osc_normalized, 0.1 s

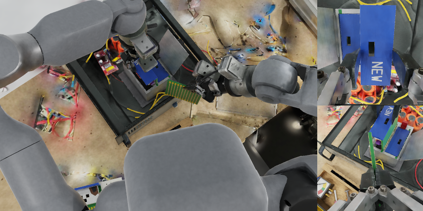R 347 -96 252, 31 56 -77, 87 -49 0, 5. L 460 13 182, -7 -8 -99, -42 90 -4, 41. Camera 4 45 1293, 28 -5 -96, -19 -98 0

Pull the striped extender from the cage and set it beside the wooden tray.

[0.000, 0.000, 0.000, 0.000, 0.000, 0.000, 1.00, 0.004, 0.001, -0.015, 0.002, -0.003, -0.002, 1.00]
